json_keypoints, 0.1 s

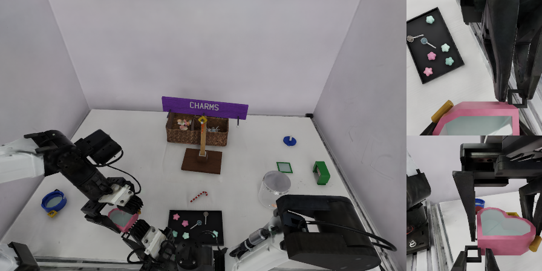R 80 155 141, 42 90 -4, 91 -42 4, 16. L 132 179 147, -19 -50 -85, -91 41 -4, 67. Camera -163 -11 691, 75 0 -67, 2 -100 2
{"right": {"points": [28.7, 46.1, 146.1, 63.3, 162.3, 140.1, 95.8, 147.1, 141.6]}, "left": {"points": [154.8, 238.7, 248.4, 93.0, 196.5, 145.0, 171.7, 160.7, 148.9]}}

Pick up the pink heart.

{"right": {"points": [27.7, 46.0, 147.1, 67.9, 159.5, 141.9, 89.2, 149.6, 142.8]}, "left": {"points": [154.2, 237.9, 249.4, 85.6, 199.1, 145.2, 179.3, 156.5, 150.4]}}
